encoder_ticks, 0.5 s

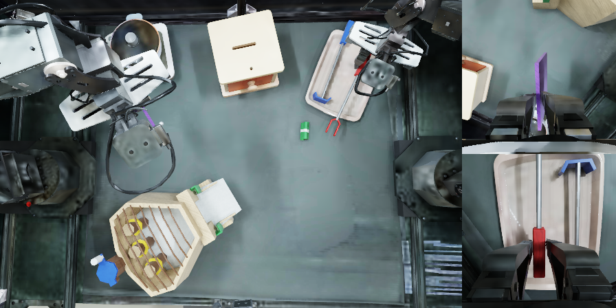R joints -61 6 30 9 58 -130, 270 -292 57, -12 7 -99, 44 90 1, 14. L joints 21 -8 6 0 90 79, 125 179 249, 0 0 -100, -52 86 0, 5. Camera -1 5 702, 9 3 -100, 0 -100 -3
1350,2116,2387,2155,2706,570,14,2291,1956,2120,2049,3075,2949,5

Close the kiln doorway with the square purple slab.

1296,2153,2358,2146,2713,490,0,2291,1956,2120,2049,3075,2949,0
